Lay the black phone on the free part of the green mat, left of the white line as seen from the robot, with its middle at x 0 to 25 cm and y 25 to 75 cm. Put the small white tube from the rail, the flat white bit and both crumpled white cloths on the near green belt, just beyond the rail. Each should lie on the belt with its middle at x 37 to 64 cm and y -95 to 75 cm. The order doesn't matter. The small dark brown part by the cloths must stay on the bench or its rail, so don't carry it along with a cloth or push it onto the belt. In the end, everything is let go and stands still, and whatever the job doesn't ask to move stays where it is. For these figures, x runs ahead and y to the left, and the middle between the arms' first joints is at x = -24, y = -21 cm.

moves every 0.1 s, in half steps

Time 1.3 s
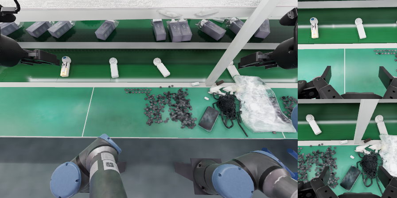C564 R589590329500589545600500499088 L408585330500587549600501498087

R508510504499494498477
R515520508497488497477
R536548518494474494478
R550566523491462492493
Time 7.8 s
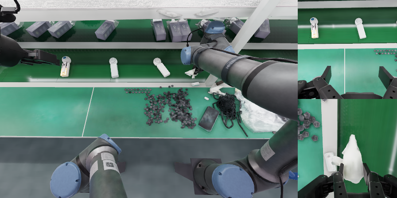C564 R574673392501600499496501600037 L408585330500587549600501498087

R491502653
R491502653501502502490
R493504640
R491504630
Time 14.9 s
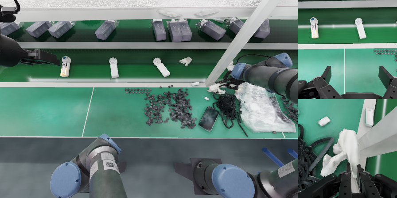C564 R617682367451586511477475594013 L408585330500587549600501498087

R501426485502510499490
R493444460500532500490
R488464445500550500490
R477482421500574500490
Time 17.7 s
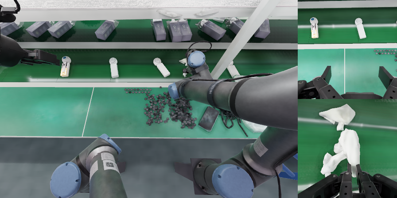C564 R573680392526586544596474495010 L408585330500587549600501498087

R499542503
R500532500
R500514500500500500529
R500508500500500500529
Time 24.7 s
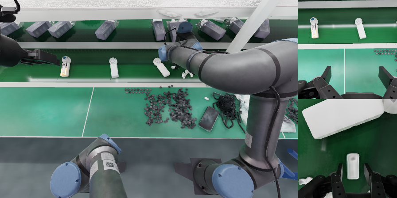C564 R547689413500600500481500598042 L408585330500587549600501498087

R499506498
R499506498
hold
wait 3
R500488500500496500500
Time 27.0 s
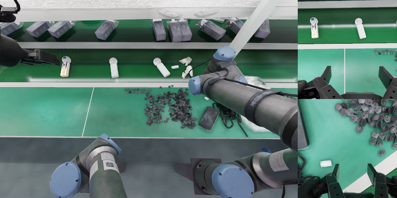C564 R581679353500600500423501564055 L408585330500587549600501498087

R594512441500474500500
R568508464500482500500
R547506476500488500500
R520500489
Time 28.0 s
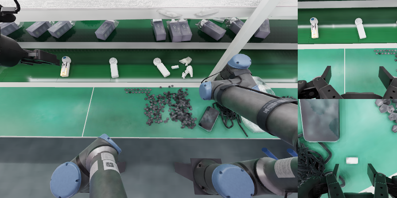C564 R594682346500600500416501555055 L408585330500587549600501498087

R499542498
R499542498
R501536497
R501528497
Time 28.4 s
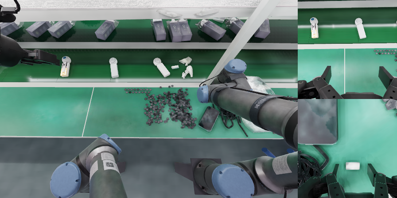C564 R594688346500600500416500555055 L408585330500587549600501498087

R501516497
R499510498
hold
hold
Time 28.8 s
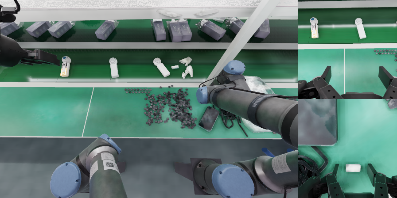C564 R593690345500600500416500555055 L408585330500587549600501498087

R500502500500500500460
R500500500500500500460
R500500500500500500460
R501500497500500500463
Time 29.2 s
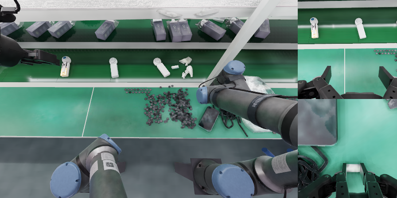C564 R593690345500600500416501555027 L408585330500587549600501498087

R500500500500500500473
R500500500500500500473
R500500500500500500473
hold
R500486500
R500472500
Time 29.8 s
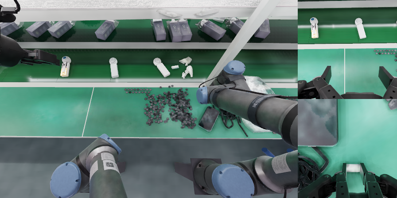C564 R594689345501600499416501555027 L408585330500587549600501498087

R487446506
R475432515
R439446531
R412470545
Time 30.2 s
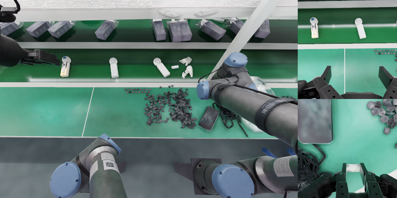C564 R587680348501600500416501555027 L408585330500587549600501498087

R383492567
R378496582
R385500604
R398500615
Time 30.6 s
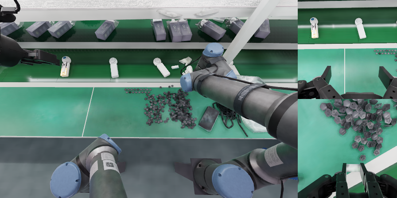C564 R567679363501600500416501555027 L408585330500587549600501498087

R410502626
R411500629
R419502622
R423500615
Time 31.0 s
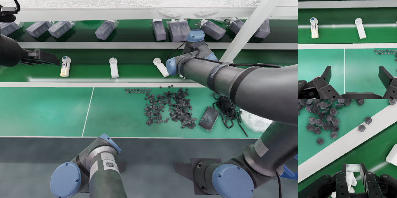C564 R551679386501600500416501555027 L408585330500587549600501498087

R444516583
R457530561
R482550527
R488554515
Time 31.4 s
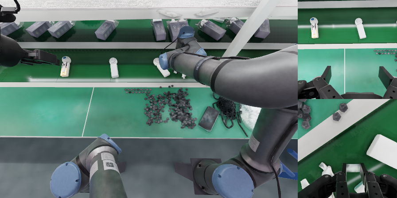C564 R545684396501600500416501555027 L408585330500587549600501498087

R499546503
R500534500
R500518500500500500514
R499512498500500500514
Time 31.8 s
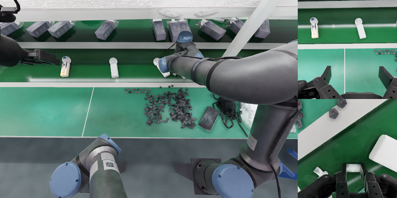C564 R545690396501600500416501555030 L408585330500587549600501498087

R500504500500500500514
R500504500500500500508
hold
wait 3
R499486498501506502500 L512506498
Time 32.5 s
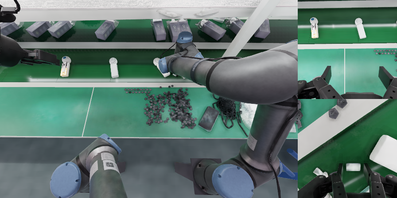C564 R545690396501600500416501555041 L408585330500587549600501498087

R499472498499512503500 L525514498498502501500
R502436487497530505500 L557532493494506502500
R507412478497544505500 L582546491492508503500
R523412444498558507500 L616564486491510503500
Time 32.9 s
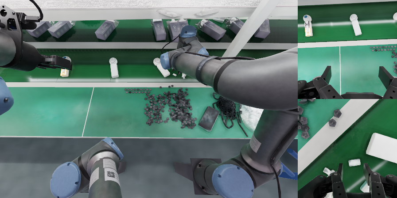C564 R545680393498600499429499570041 L419591329501589546600502495087

R538434413496562508500 L632572485491512503500
R555458376497568510500 L645578485489514504500
R561464363498570511500 L645580485489514504500
R570470352498572511500 L645580485488512502500
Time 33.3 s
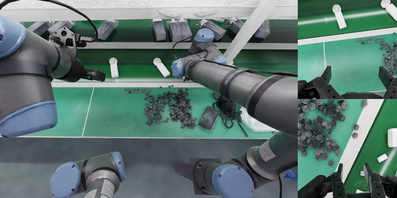C564 R553673375493600499459498591041 L441603326502591541599504487087

R571470354495574510500 L644582483488512502500
R580460363495578510500 L645580485488514502500
R587452371497580510500 L645582485489514504500
R606430396501582510540 L645580485489514504500
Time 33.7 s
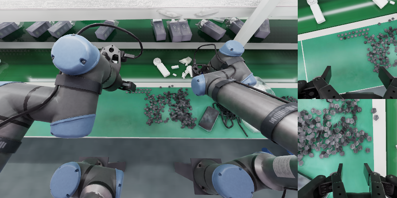C564 R570665347486599502512500599042 L470619323504594533597504478087

R615420415505582509540 L642582483489512504500
R626404447510580509540 L642580483489514504500
R627400463509578508533 L645578485489514504500
R630396477509576508520 L645578485489514504500
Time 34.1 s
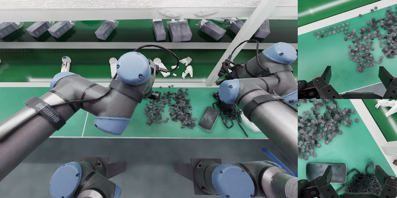C564 R592649338484598514558497581084 L496634320504597526595504469087

R629394482509576508508 L645580485489512504500
R629394482511574507500 L645580485489512504500
R630392484509574508500 L645578485489512504500
R629392482509574508500 L645578485489514504500
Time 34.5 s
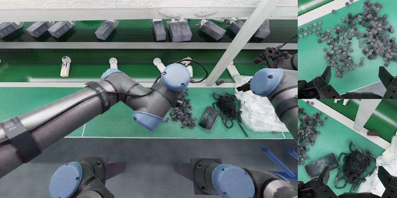C564 R612632335489596525586497551088 L519646318503598519593504463087

R631392481509574508500 L645580485489514504500
R616404482508566506500 L647578484488514502500
R602416484508558504500 L647576484488512502500
R570444489505540503500 L649572483488512502500
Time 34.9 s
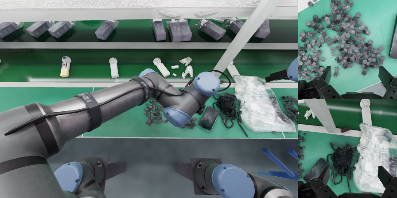C564 R635613332498594533600499508088 L548661315503599511589502454087

R548462492503528503500 L649570483489514504500
R520484497501512502500 L651566485489514504500
R508492499 L651564485489514504500
L637556485489512504500
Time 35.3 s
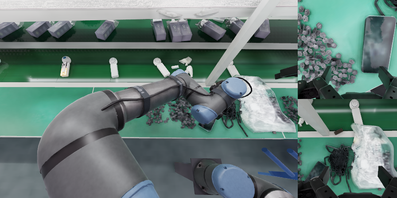C564 R640610331500594534600500499088 L575673312501600504584501446087

L618548487491510503500
L582532491492506503500
L555522494496504501500
L522510497
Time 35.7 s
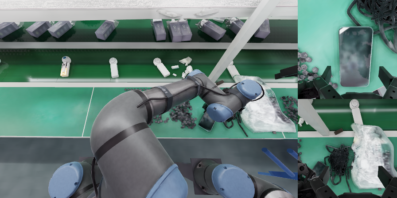C564 R640610331500594534600500499088 L589678311500600500582500443087

L509506497
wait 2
L500514500
L500524500
L500544500
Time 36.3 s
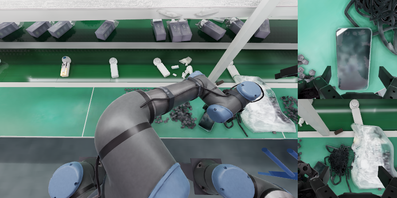C564 R640610331500594534600500499088 L590681311500600500582500443087

L500554500
L500552500
L500540500
L500526500
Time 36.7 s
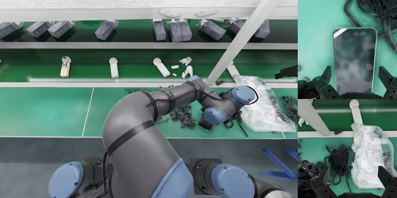C564 R640610331500594534600500499088 L590689311500600500582500443087

L500522500
L500512500
L500506500
L499502498500500500460
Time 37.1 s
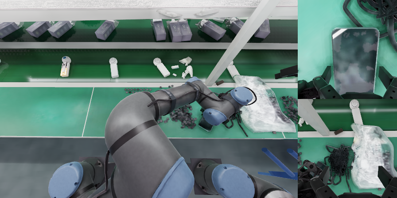C564 R640610331500594534600500499088 L590691311500600500582500443087

L499500498500500500460
L500500500500500500460
L500500500500500500460
L500500500500500500460
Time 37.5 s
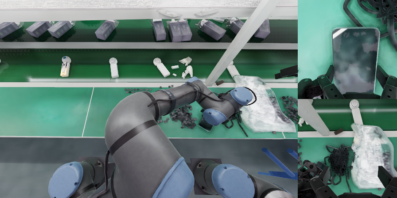C564 R640610331500594534600500499088 L590691311500600500582500443078

L500500500500500500460
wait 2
L500486500
L500472500500498500490
L487448500500494500490
L475432502500492500490
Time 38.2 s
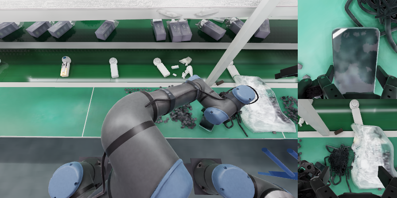C564 R640610331500594534600500499088 L589686311500600500583500444078

L432446506500492500490
L402470510500492500490
L365492512500490500490
L353494514500488500490
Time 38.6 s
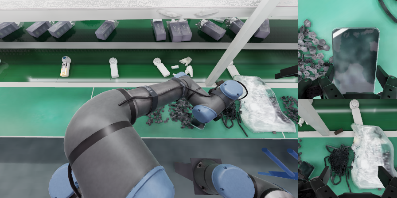C564 R640610331500594534600500499088 L571681312500600499586500449078

L338496515500488500490
L338496515502488499490
L338496515501488497490
L338496513502486499490
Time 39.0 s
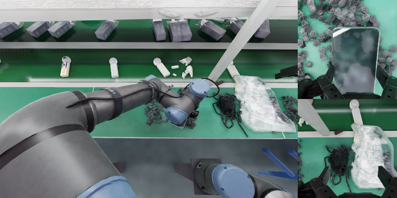C564 R640610331500594534600500499088 L541681314500600500590500456078

L338496515500488500490
L338496513500488500490
L338498515500488500490
L338498513500488500490
